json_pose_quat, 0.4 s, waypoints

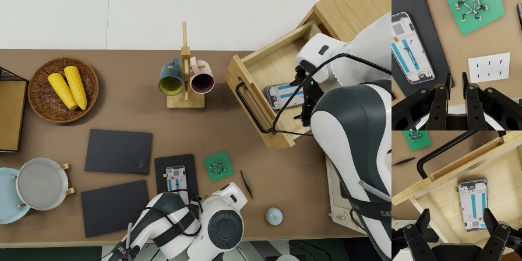R 630 -260 329, 2 0 -100, 100 4 2, 88. L 344 -38 107, -1 1 -100, -17 -99 0, 20. Camera 468 28 873, 16 -4 -99, -2 -100 3
{"right": {"position": [0.630, -0.260, 0.329], "rotation": [0.009, 0.693, 0.721, 0.006], "gripper": 0.088}, "left": {"position": [0.344, -0.038, 0.107], "rotation": [0.003, -0.996, 0.085, 0.004], "gripper": 0.020}}

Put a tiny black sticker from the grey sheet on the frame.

{"right": {"position": [0.684, -0.311, 0.269], "rotation": [0.000, 0.653, 0.757, -0.001], "gripper": 0.087}, "left": {"position": [0.329, -0.093, 0.039], "rotation": [0.002, -0.996, 0.087, -0.001]}}
